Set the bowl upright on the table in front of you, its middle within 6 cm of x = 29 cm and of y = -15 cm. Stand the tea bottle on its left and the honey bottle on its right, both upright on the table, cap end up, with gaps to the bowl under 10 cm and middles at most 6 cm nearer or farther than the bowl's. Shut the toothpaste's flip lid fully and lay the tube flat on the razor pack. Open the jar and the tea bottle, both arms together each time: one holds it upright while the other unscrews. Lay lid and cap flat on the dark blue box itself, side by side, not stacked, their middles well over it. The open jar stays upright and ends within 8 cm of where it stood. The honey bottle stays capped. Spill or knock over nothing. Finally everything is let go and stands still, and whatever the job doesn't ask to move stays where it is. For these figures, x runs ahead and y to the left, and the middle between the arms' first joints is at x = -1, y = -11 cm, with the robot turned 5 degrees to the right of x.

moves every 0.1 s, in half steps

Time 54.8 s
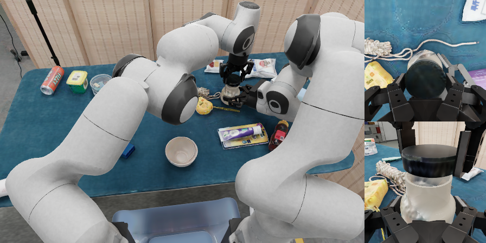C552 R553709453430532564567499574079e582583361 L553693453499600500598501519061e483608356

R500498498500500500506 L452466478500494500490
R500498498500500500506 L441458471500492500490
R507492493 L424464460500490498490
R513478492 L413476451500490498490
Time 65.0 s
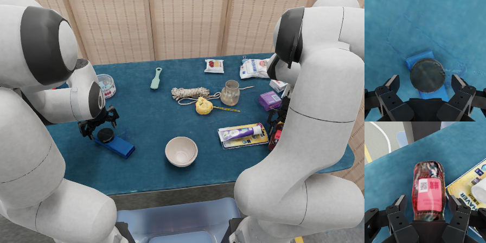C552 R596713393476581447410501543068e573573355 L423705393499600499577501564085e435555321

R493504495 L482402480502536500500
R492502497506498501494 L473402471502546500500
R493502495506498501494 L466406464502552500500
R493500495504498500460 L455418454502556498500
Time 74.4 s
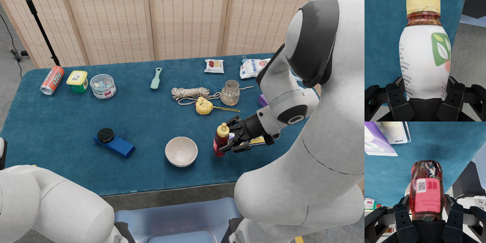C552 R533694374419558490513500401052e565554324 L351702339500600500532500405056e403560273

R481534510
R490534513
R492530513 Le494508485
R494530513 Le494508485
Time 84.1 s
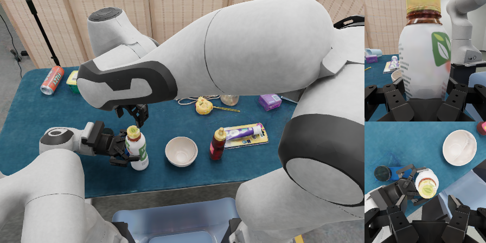C552 R462653366500600499585500447066e547552293 L466693366599502487487500401056e355621291

L506508499
L504508500
L502508500
L502508500
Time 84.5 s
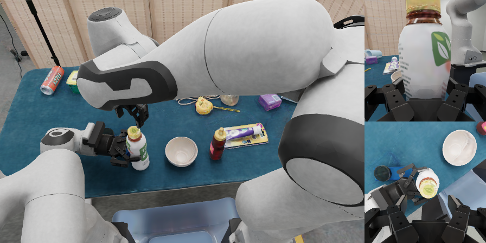C552 R462653366500600499585500447066e547552293 L467693366599501487487500401056e355622291

L500508500
L500508500
R500528500 L500508500
R502558498 L500508500
R500560500 L500508500
R500568502 L500508500
R498566504 L500508500
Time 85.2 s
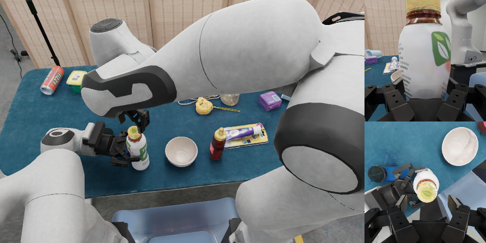C552 R462660365501600498585498447066e546552296 L467693366599501487487500401056e355622292

R497558506 L500508500
R497552506 L500508500
R497536506 L500508500
R497524506503502504500 L500508500
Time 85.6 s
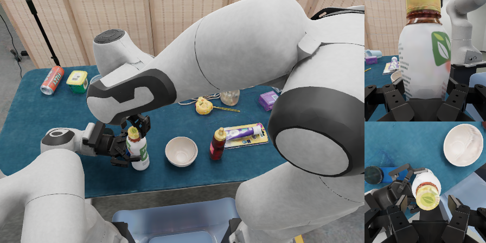C552 R462666366501600497585498447066e545552300 L467693366599501487487500401056e355622292

R498514504505502505495 L500508500
R498510504505500505495 L500508502
R500510504506500503489 L500508502
R500510504504500502493 L500508502
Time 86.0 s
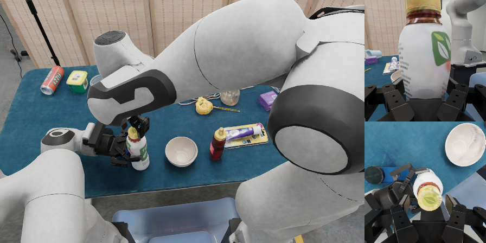C552 R462667366500600498585499447059e545552301 L467693366599501487487500401056e355622292

R502510502504500502460 L500508502
R502508502502500502460 L498508502
R502504502502500500460 L498508502
R500500502502500500460 L500508500
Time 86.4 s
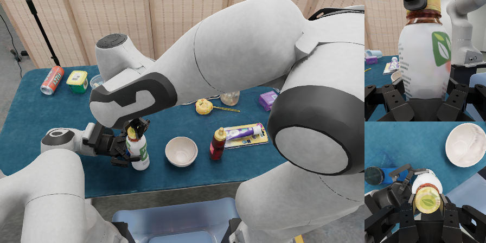C552 R462668366500600499585500447037e545552301 L467693366599501487487500401056e355622292

R500500502502500500463 L500508500
R500500502502500500463 L500508500
R500500502500484502463 L500508500
R500500502500468502490 L500508500
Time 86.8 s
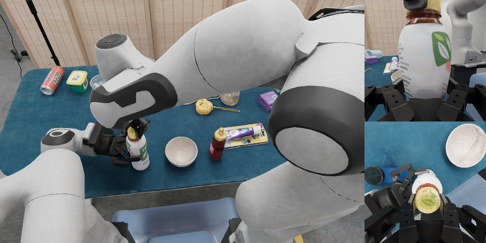C552 R462668366500600499586500449037e545552300 L467693366599500487487500401055e355622292

R500500502500442502490 L500508500
R500500502500422500490 L500508500
R500498502500400500490 L498508500
R498498502500384502490 L498508500
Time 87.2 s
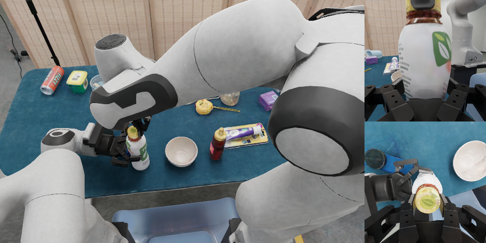C552 R463668366500600500599500485037e545552300 L467693366599500488488500401056e355622292

R498498502498372502490 L498508500
R498498502498366502490 L498508500
R498498502498364500490 L498508500
R496498501498364500490 L498508500
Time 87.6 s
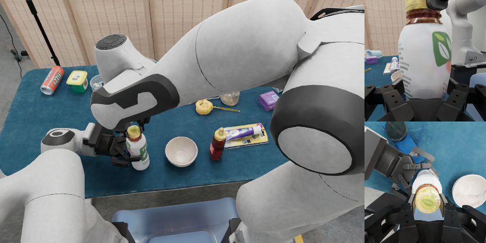C552 R463668367501600501587499549037e546552301 L467693366599500488488500401056e355622292

R496498501496368500490 L498508500
R496498501496374500490 L498508500
R494498501496386500490 L498508500
R494498499496396500490 L498508500
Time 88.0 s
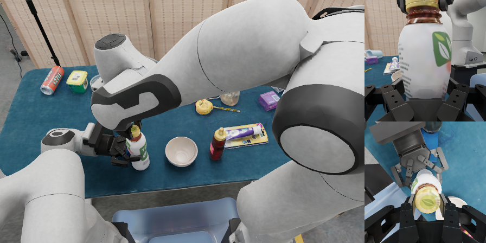C552 R463667368501600502543498590037e546552301 L467693366599500488488500401056e355622292

R496502500494412499490 L498508498
R496506498494424499490 L498508498
R496508498492440499490 L498508498
R497508496494454499490 L498508498
